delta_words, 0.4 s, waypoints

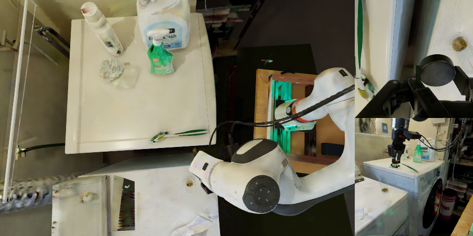R 77 653 -84, -22 98 1, 21 5 -98, 50. Camera 836, 0 99 17, 100 0 0

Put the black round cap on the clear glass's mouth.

R left 29 down 44 near 94 ccw 2 tipright 2 close 40
